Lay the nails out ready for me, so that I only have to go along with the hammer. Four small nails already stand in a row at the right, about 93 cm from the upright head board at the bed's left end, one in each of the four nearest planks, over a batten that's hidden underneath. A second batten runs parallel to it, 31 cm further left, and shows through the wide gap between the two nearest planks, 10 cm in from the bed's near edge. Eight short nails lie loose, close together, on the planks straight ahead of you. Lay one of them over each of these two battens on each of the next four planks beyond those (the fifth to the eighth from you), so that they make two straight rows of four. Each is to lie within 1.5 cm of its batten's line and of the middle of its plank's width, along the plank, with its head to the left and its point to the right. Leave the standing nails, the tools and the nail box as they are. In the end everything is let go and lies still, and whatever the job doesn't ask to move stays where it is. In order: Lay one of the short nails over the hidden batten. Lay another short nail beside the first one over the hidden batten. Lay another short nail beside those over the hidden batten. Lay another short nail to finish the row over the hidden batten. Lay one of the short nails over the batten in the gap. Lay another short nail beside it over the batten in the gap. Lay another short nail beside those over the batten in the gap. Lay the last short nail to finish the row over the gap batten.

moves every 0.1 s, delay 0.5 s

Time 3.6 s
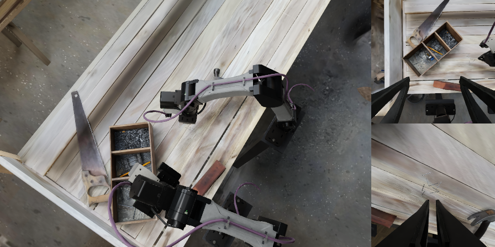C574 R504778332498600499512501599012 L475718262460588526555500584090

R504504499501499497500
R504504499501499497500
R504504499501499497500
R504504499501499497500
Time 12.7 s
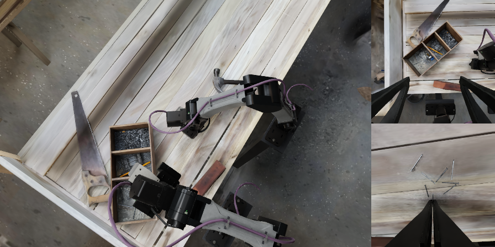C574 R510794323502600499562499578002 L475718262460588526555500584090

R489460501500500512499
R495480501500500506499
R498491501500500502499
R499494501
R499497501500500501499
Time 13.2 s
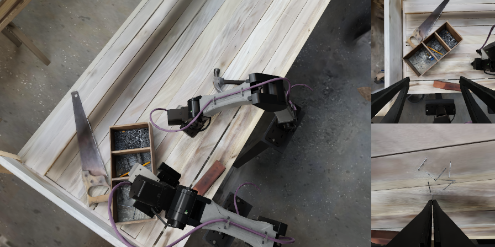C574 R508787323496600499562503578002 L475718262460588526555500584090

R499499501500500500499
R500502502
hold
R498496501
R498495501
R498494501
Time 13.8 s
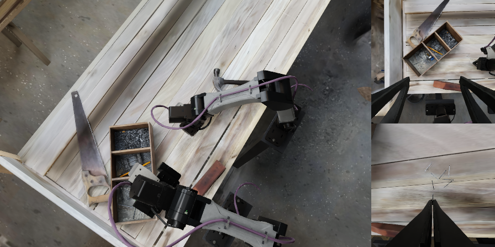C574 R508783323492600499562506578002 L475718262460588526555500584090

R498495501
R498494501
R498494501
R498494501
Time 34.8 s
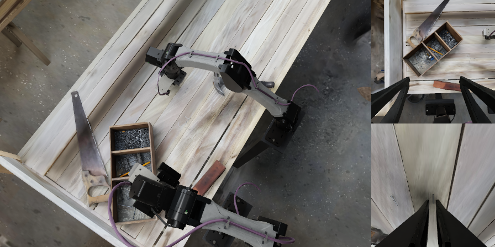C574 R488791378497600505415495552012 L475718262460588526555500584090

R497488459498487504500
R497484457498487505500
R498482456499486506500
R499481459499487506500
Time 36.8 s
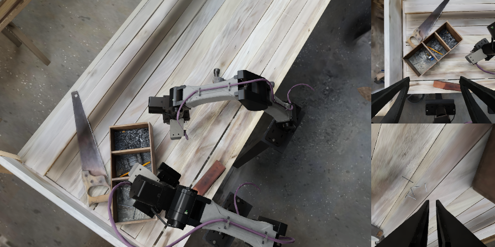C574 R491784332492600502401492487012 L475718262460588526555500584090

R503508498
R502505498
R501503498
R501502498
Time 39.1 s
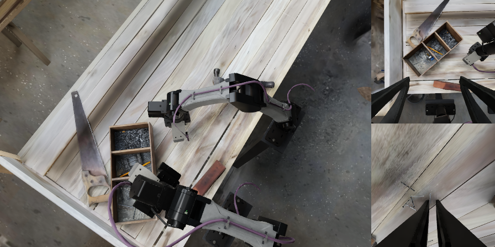C574 R494793331500600501402500481012 L475718262460588526555500584090

R511517498499500494500
R512517498499500493500
R512517498499500493500
R512517498499500493500
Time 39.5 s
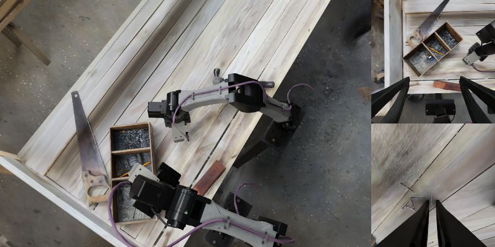C574 R493794331500600501402500481007 L475718262460588526555500584090

R505496499500500499500
R498476499500500505500
R494460499500500509500
R490444499500500513500
R489444499500500513500
R490453499500500512500
R495474499500500506500
R498488499
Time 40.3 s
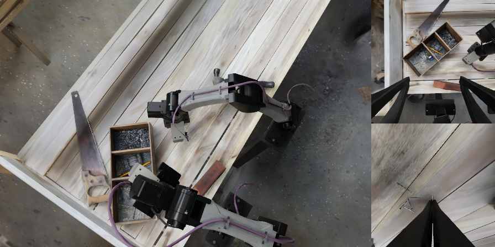C574 R493794331499600501402499481000 L475718262460588526555500584090

R499492499500500502500
R500495499500500501500
R500497499500500500500
R501500499
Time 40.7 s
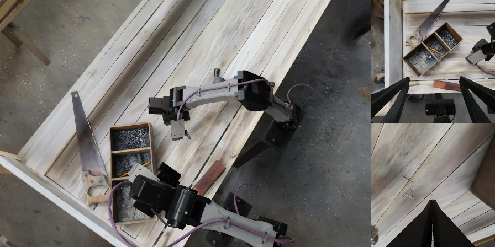C574 R491784331491600501402491481000 L475718262460588526555500584090

R501503499500500499500
R501502499
hold
R500497499
R499495499
R499495499
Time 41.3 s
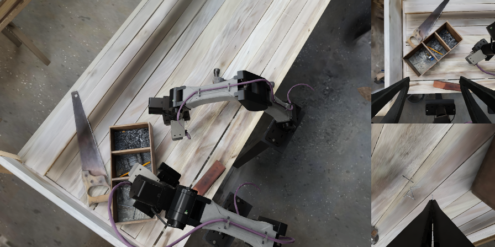C574 R491785331492600501402492481000 L475718262460588526555500584090

R499495499
R499495499
R499495499
R499495499
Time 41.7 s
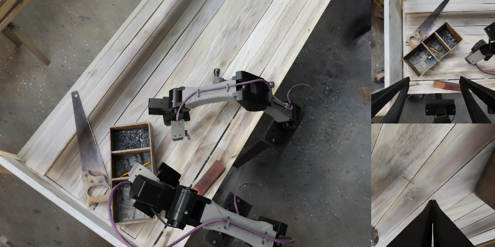C574 R492786331493600501402494481000 L475718262460588526555500584090

R499495499
R499495499
R499496499
R499496500
R498495500
R498495500
R498495500
R489488510500504505500
R479480519500509508500
R478479520500509509500
R473479529500512510500
R474485536501513509500
R474487537501513509500
R474493541501514508500
R476498543501514506500
R478501542501513506500
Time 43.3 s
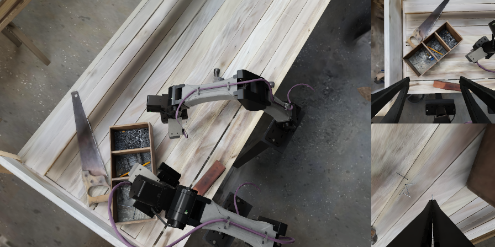C574 R487782334487599502402488486000 L475718262460588526555500584090

R480500544502513506500
R482500546502513506500
R481498545502513507500
R482498547502513507500
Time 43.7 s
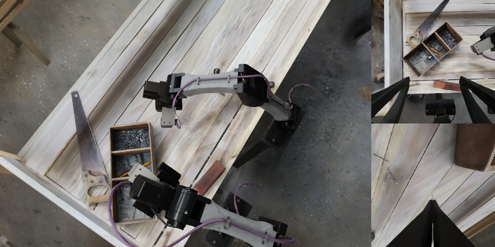C574 R481779344480598504402481497000 L475718262460588526555500584090

R484499548502514507500
R484499547503513507500
R487503548502514506500
R489507550502514506500
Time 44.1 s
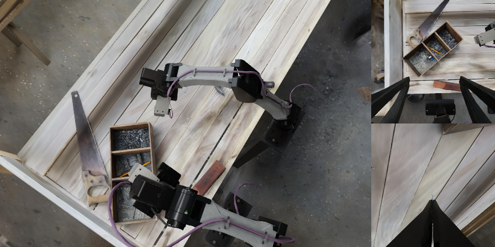C574 R476779356477597508403477508000 L475718262460588526555500584090

R491508545502513505500
R494513542501514504500
R495514538500515504500
R495511528500512504500
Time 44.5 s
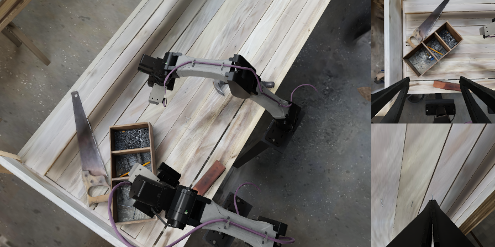C574 R472779371473595513406471520000 L475718262460588526555500584090

R496511524499514504500
R496511521498515504500
R495512514498514504500
R497513509498512502500
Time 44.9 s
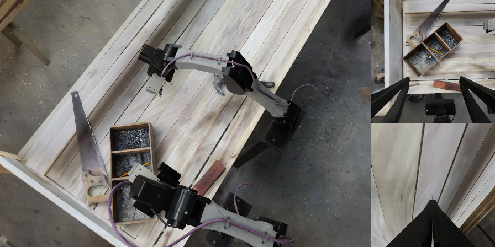C574 R472784382473595516410469531000 L475718262460588526555500584090

R499512505498510502500
R499512504498508501500
R499510504499507501500
R499510504499505500500
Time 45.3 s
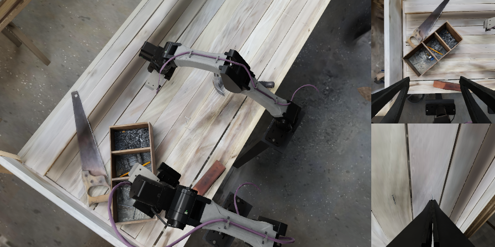C574 R472787386475595517414470541000 L475718262460588526555500584090

R500511503499503500500
R501512501
R501512500499502499500
R500509501500502500514
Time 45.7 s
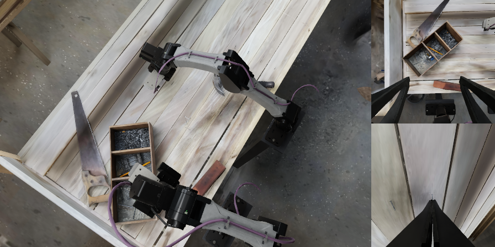C574 R472790386476596517417471548000 L475718262460588526555500584090

R497504503501502501510
R496503503501501501507
R497503503
R497503502
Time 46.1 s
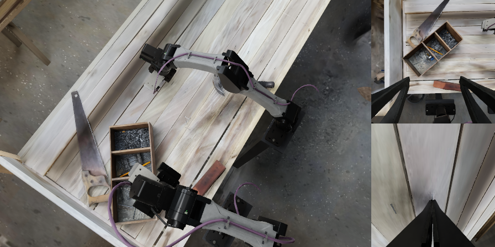C574 R473792386478596516418473550000 L475718262460588526555500584090

R497503502
R497503502
R497503502
R497503502
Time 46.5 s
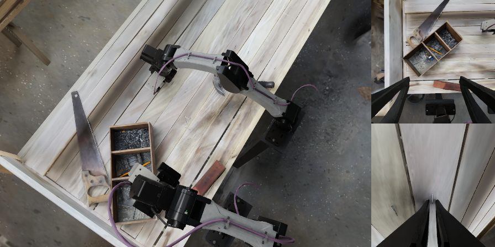C574 R474793385478596516418473550011 L475718262460588526555500584090

R497503502
R497503502
R498503502
R498503502
R498503502
R498503502
R498503502
R498503502
R499503501
R500503501
R500503500
R500503500
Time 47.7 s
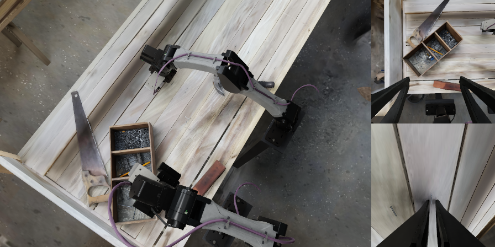C574 R473793386478596516418473550011 L475718262460588526555500584090

R500503500
R500503500
R501503500
R501503500
R501503500
R497484501501500503500
R494466503502500506500
R492450496500506510500
R490435489498511514500
R492428475495516515507
R495429464492519515507
R501448455489521511500
R506468452487523508500
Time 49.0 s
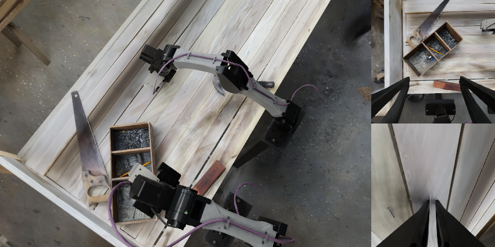C574 R473793386477596517419472551011 L475718262460588526555500584090

R507481465489518505500
R510484467489519504500
R510480467488520505500
R508475473490517506500
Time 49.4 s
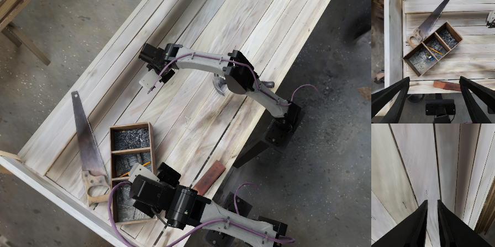C574 R471779379470594518430466563017 L475718262460588526555500584090

R507472468490518506500
R509473464490519506500
R510476471491516505500
R513478468491518504500
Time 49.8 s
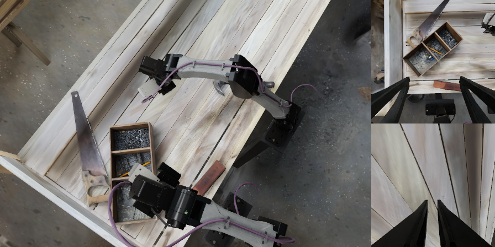C574 R474780366474596514443473578017 L475718262460588526555500584090

R514478467490520504500
R513478474492517504500
R514478470491518504500
R516478468490520504500
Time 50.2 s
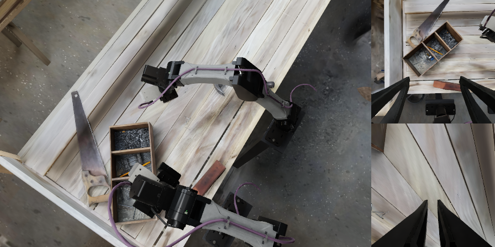C574 R478780355477597510459481589017 L475718262460588526555500584090

R515479475492517504500
R516479472492518503500
R519480470491520503500
R516481476493517503500
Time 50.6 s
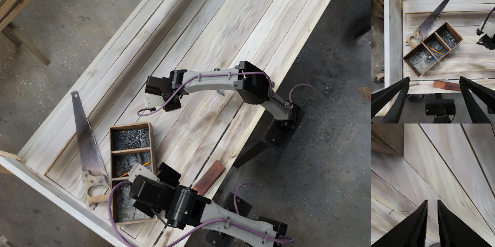C574 R483780346480598507474488596017 L475718262460588526555500584090

R519484475492519502500
R520485474492522501500
R525492475492525499500
R523495477492526498500
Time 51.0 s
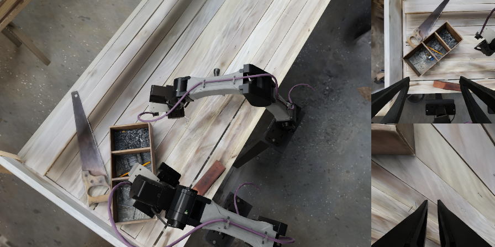C574 R488780339483598504489494599017 L475718262460588526555500584090

R514492485494520500500
R509495492496519500500
R507497495497517500500
R508500495497516499500
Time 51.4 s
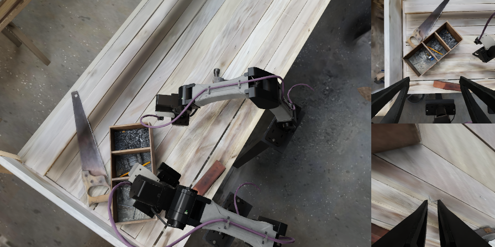C574 R495781331487599502507499600017 L475718262460588526555500584090

R508501495497512499500
R506502497498511498500
R505503499498510498500
R505504499499509498500
